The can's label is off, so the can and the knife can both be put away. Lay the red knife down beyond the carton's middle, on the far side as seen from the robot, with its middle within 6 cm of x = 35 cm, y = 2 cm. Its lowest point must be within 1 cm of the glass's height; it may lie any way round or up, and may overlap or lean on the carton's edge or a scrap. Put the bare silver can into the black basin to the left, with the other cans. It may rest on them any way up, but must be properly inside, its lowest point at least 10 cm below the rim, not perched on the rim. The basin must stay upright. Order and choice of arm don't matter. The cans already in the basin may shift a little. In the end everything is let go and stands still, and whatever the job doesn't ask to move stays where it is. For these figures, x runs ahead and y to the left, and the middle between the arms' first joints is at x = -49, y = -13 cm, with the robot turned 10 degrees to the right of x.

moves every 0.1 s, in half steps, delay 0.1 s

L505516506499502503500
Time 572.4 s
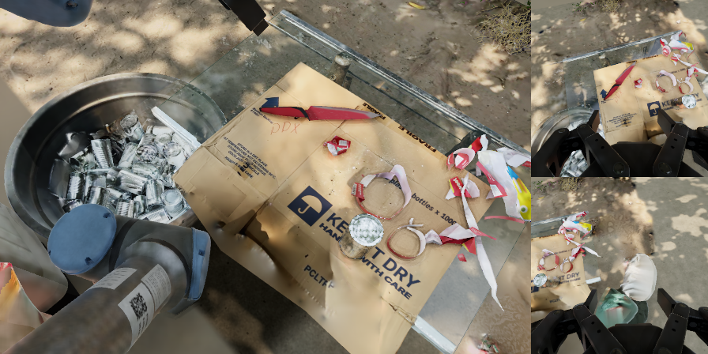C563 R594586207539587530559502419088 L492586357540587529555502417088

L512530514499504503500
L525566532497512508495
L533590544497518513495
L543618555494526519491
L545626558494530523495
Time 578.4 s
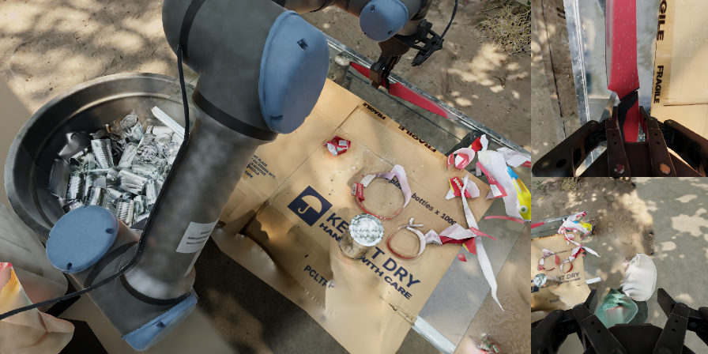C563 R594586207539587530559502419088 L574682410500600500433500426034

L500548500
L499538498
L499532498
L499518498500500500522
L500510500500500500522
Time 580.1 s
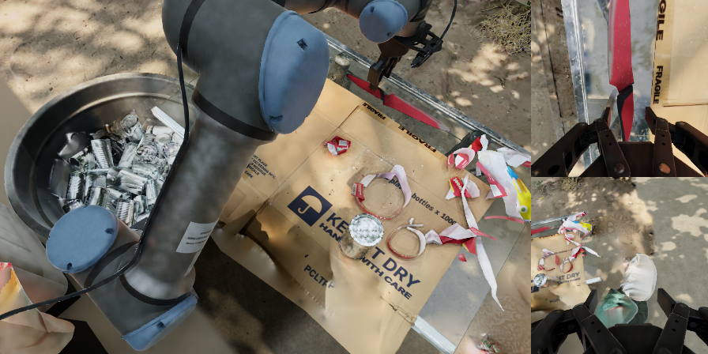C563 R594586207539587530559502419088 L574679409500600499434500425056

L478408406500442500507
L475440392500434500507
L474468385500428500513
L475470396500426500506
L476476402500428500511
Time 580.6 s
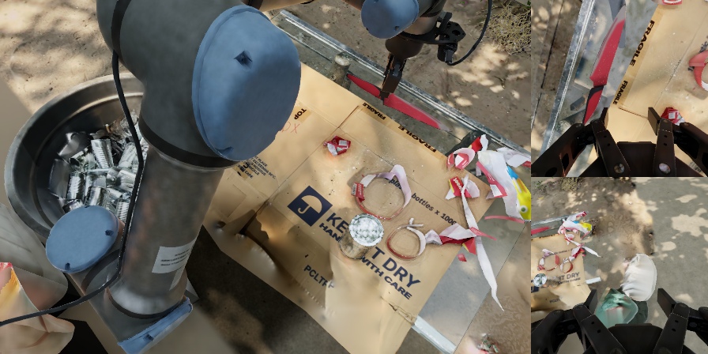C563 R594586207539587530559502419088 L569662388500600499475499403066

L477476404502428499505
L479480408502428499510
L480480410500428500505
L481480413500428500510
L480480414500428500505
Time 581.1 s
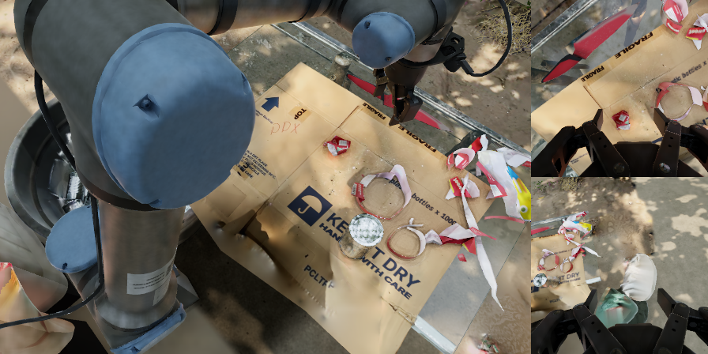C563 R594586207539587530559502419088 L564658366500600500533500406079

L479480412500428500510
L479480412500428500505
L480480410500428500505
L478480411500428500500
L478478406500428500500
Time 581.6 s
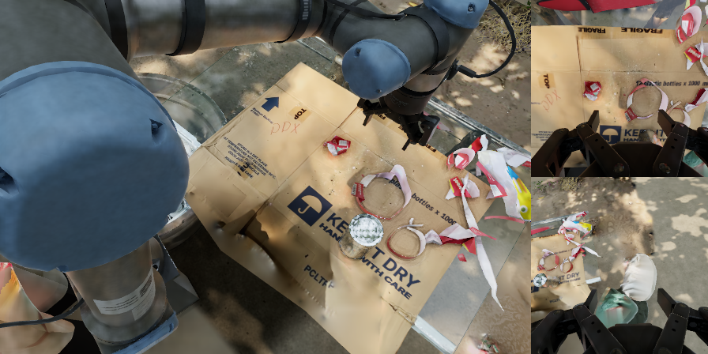C563 R594586207539587530559502419088 L559654346500600500579500439088

L476478402500428500500
L474478394500428500500
L472476389500428500500
L470476377500430500500
L469474366500434500500
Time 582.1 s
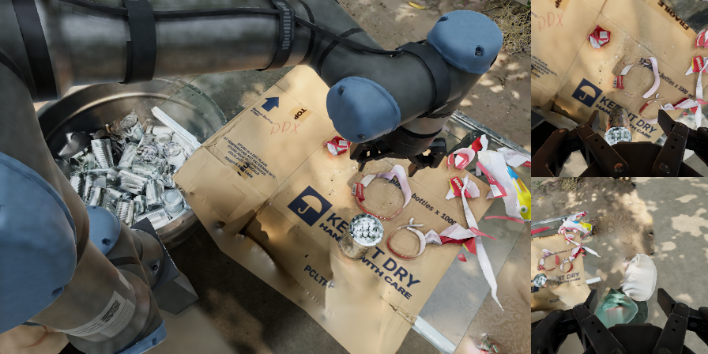C563 R594586207539587530559502419088 L554649322500600500600500493088

L472500382500458500500
L477524404500480500500
L486540449
L492532475
L499518498
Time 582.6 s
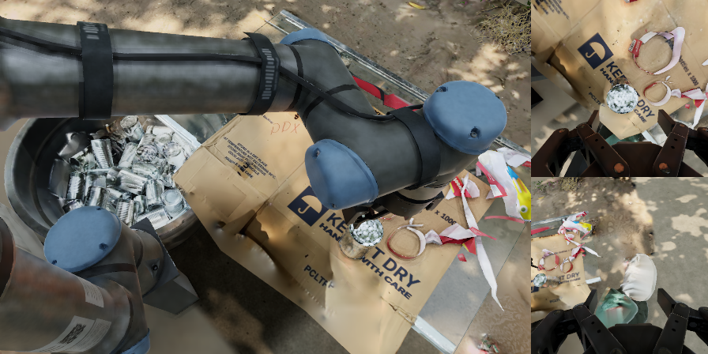C563 R594586207539587530559502419088 L548652300500600500598500517088

L499510498
hold
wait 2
L496514502
L493528504
L491556504
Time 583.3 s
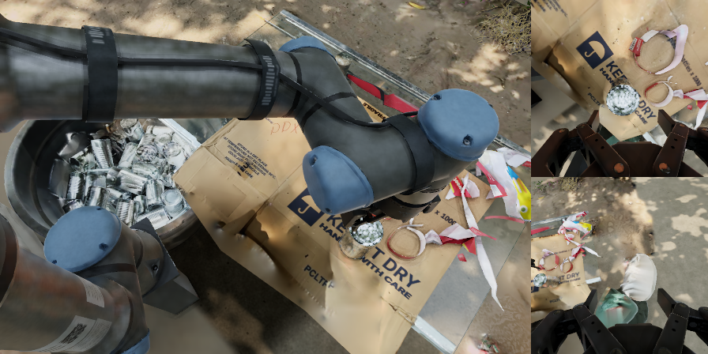C563 R594586207539587530559502419088 L548654300500600500598500517088

L492574506
L494578505
L497570504
L500550500
L500538500
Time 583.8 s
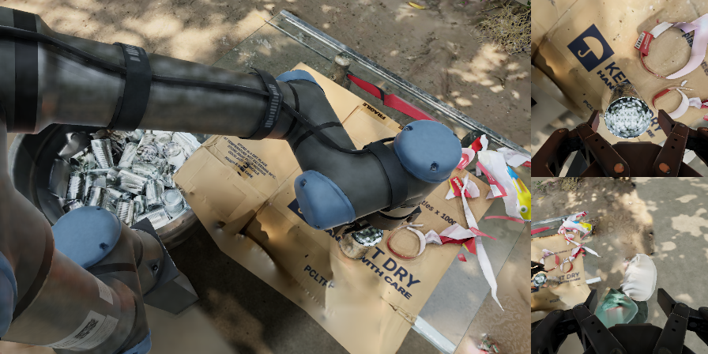C563 R594586207539587530559502419088 L547669301500600500598500517088

L500518500501500502460
L500510500501500502460
L500500500500500500460
L500500500500500500460
L500500500500500500460
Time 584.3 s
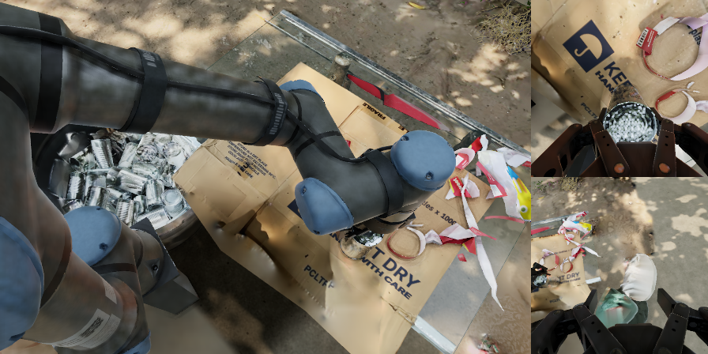C563 R594586207539587530559502419088 L547673301500600500598500517066

L500498500500500500460
L500498500500500500460
hold
L501484502
L501468502
L490432507
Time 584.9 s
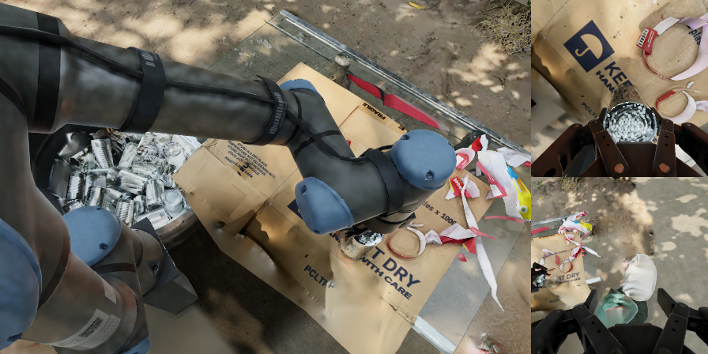C563 R594586207539587530559502419088 L547672301499600500598501517066

L479408512
L439420539
L404450559
L375482576
L372492575
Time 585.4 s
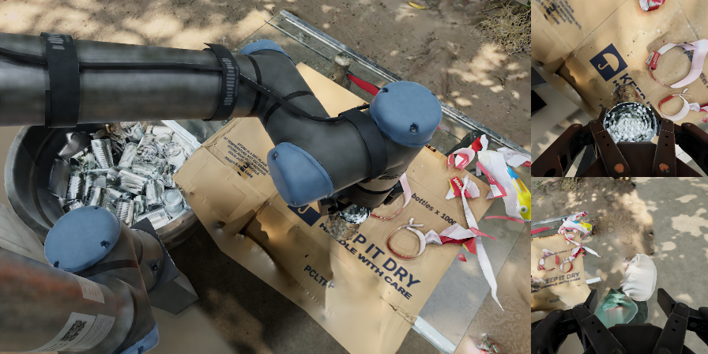C563 R594586207539587530559502419088 L534657309500600500598500517066

L371500578
L372500575
L372500575
L372502575
L371502578
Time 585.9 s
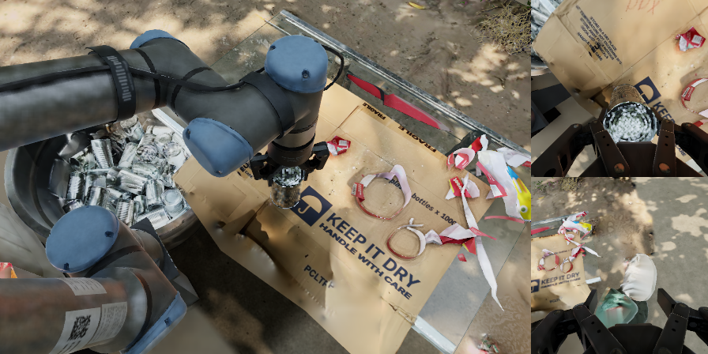C563 R594586207539587530559502419088 L505657326500600500598500517066

L370500576
L372500575
L374500574
L372502575
L372502575
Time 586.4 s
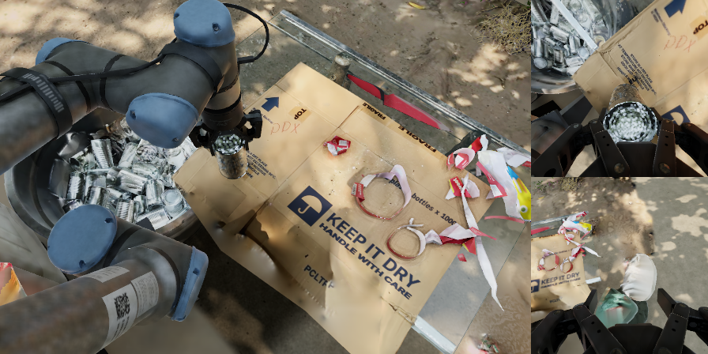C563 R594586207539587530559502419088 L472656346500600500598500517066

L372502575
L374502574
L373502572
L373500577
L387500570
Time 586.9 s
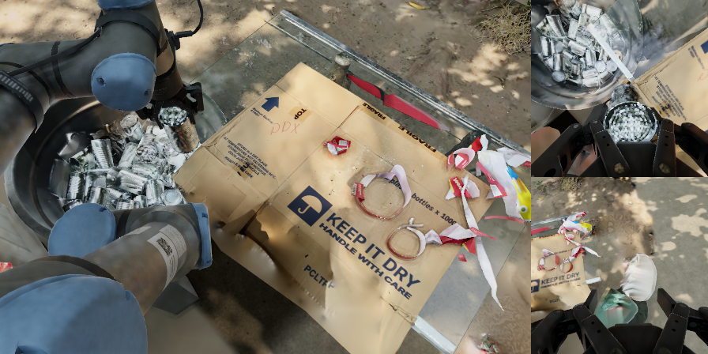C563 R594586207539587530559502419088 L446657361500600500598500517066

L402500560
L436500538
L457500526
L485500510
L492500506
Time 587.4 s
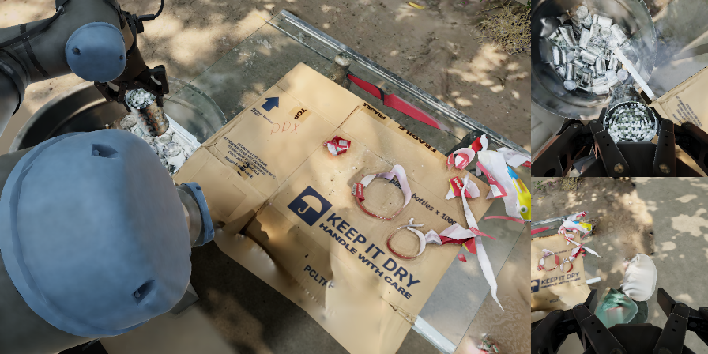C563 R594586207539587530559502419088 L429657372500600500598500517066

hold
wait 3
L487500504
L472500507
L436500516
L411500524
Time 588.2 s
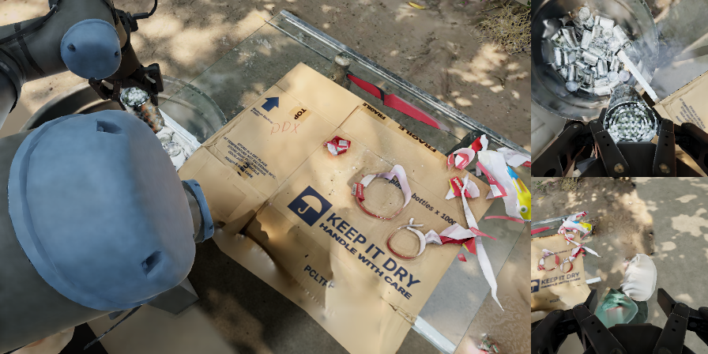C563 R594586207539587530559502419088 L424657373500600500598500517066

L381500530
L371502533
L363514535
L366526536
L377558532
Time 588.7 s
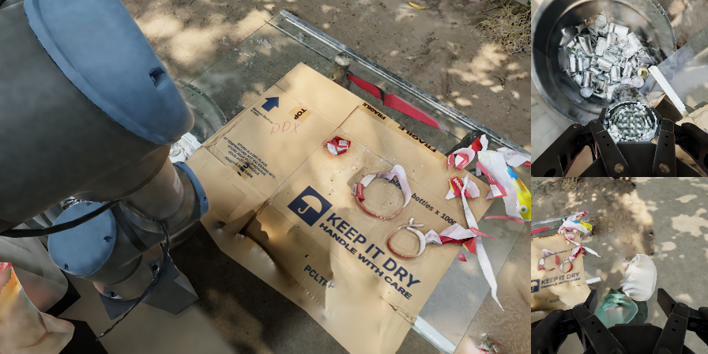C563 R594586207539587530559502419088 L398658380500600500598500517066

L391580528
L424612518
L447628511
L478642504
L489644501
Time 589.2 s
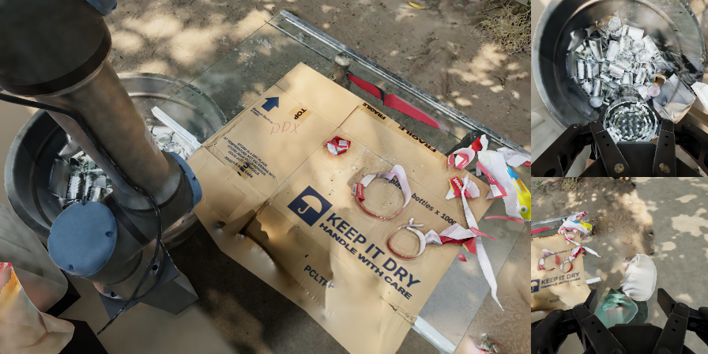C563 R594586207539587530559502419088 L378680386500600501598500517066

L501644497
L503644496
L503644496
L503646496
L503646496
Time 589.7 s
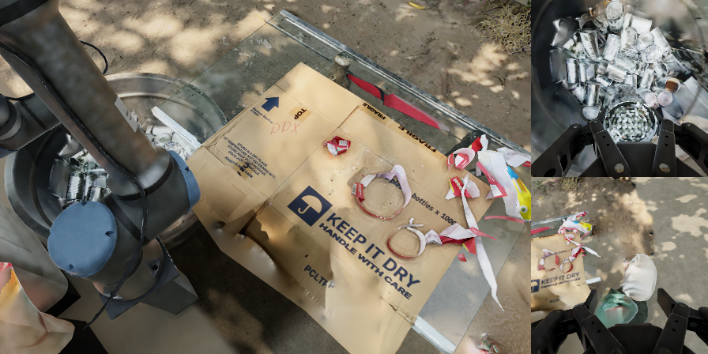C563 R594586207539587530559502419088 L377713386500600501598500517066

L503644496
L502626499
L502608499
L502572499
L503548496
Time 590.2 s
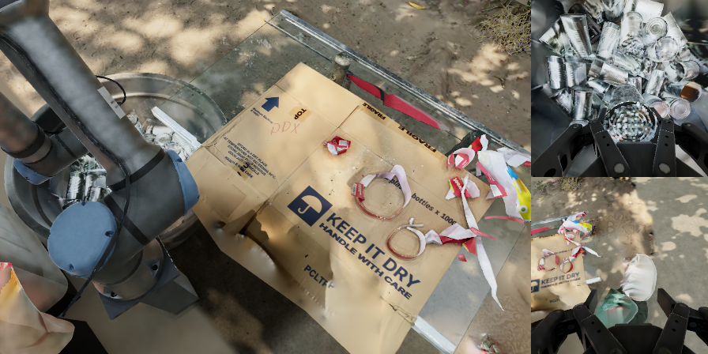C563 R593586207539587530559502419088 L377742386500600500598500517066

L502520499
L502510499
hold
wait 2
L502512513
L504522527
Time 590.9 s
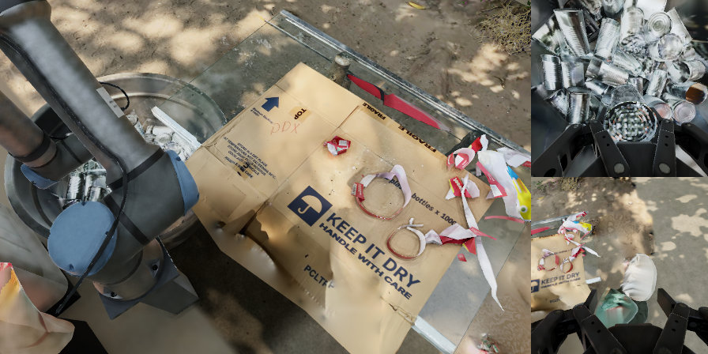C563 R593586207539587530559502419088 L377746386500600500598500517066

L508546556
L511562575
L509586576
L509596558
L506584530
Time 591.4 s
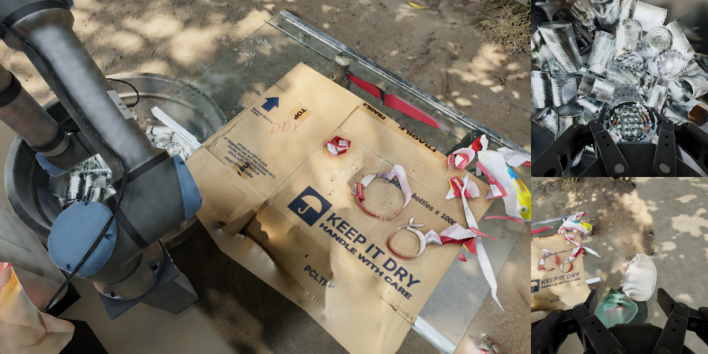C563 R593586207539587530559502419088 L379762400500600500598500517066

L503564514
L499540503
L500532500
L500524500
L500524500
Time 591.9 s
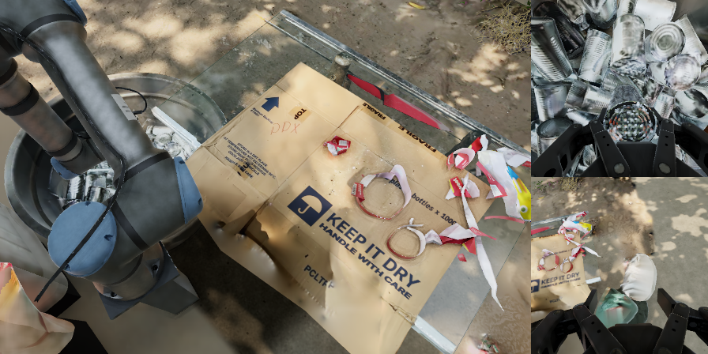C563 R593586207539587530559502419088 L379772402500600500598500517066

L498516501
L500508500
hold
hold
hold
L499498498500500500522
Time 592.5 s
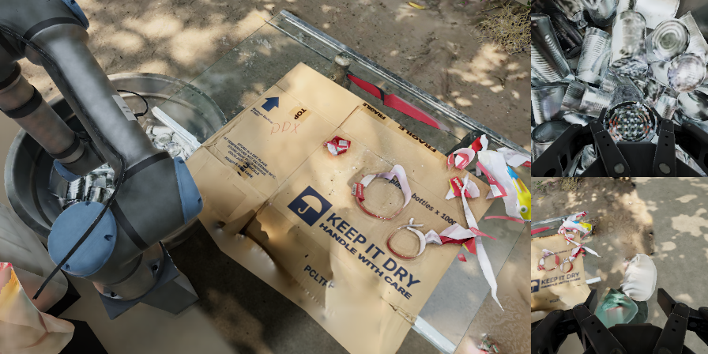C563 R593586207539587530559502419088 L379774402500600500598500517066

L500498500500500500522
L500498500500500500522
L498498501500500500517
hold
L498496501
